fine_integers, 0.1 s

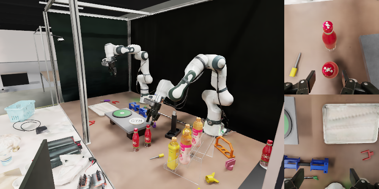R 502 -445 448, -15 -4 -99, 4 -100 3, 87. L 587 341 201, 41 -3 -91, -8 -100 0, 56. Camera 1284 1222 755, -56 -78 -28, -82 58 0
50161,-44537,44822,30963,650,-2380,8738,58718,34099,20113,30521,-1162,6553,5588

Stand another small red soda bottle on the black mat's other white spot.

50161,-44538,44825,30963,650,-2379,8733,59429,34171,19172,30507,-1139,6626,5599
